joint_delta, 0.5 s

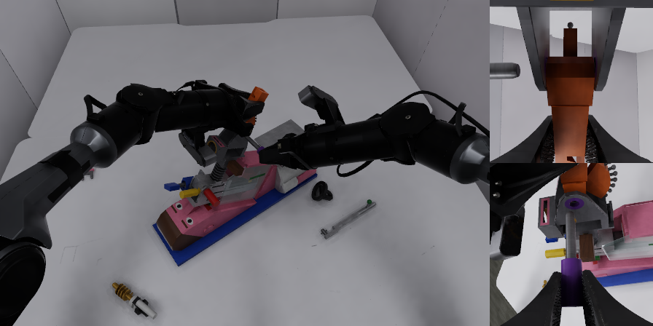R joints 16 97 -70 64 41 -37, 378 -36 251, 34 77 -54, 38 -64 -67, 15. L joints -24 110 -93 -72 35 -96, 470 -15 287, 48 -79 -38, 86 52 0, 20. Camera 7 37 688, 63 -5 -77, -8 -100 0

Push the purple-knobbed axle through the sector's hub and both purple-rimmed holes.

R500503498501496497485 L505495518478500530480
